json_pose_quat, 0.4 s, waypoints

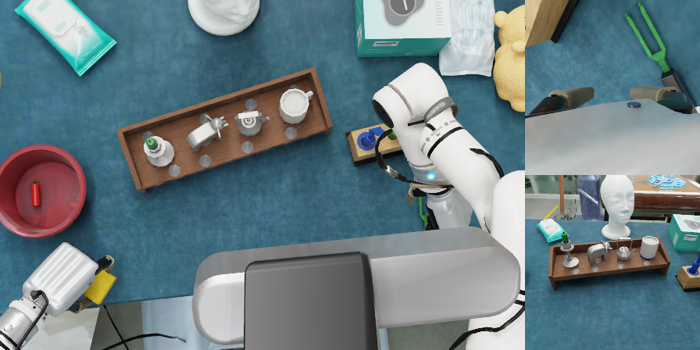R 276 -306 92, 14 34 -93, -63 -69 -35, 35, tips -6 70 132, -6 129 138, -14 89 82, -31 89 77, -50 95 73. L 209 279 69, -16 -21 -96, 79 -62 0, 55, tips -6 56 131, -5 132 138, 6 83 82, 24 84 76, 43 90 74. Camera 210 -16 1111, 15 -2 -99, -12 -99 0
{"right": {"position": [0.276, -0.306, 0.092], "rotation": [0.186, -0.919, 0.347, -0.008], "gripper": 0.035, "thumb": [-0.006, 0.070, 0.132], "index": [-0.006, 0.129, 0.138], "middle": [-0.014, 0.089, 0.082], "ring": [-0.031, 0.089, 0.077], "little": [-0.050, 0.095, 0.073]}, "left": {"position": [0.209, 0.279, 0.069], "rotation": [0.060, 0.891, 0.433, -0.119], "gripper": 0.055, "thumb": [-0.006, 0.056, 0.131], "index": [-0.005, 0.132, 0.138], "middle": [0.006, 0.083, 0.082], "ring": [0.024, 0.084, 0.076], "little": [0.043, 0.090, 0.074]}}

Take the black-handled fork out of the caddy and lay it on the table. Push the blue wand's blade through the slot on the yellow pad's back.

{"right": {"position": [0.302, -0.285, 0.101], "rotation": [0.323, -0.795, 0.509, -0.068], "gripper": 0.042, "thumb": [-0.006, 0.071, 0.131], "index": [-0.006, 0.128, 0.138]}, "left": {"position": [0.210, 0.279, 0.070], "gripper": 0.007}}
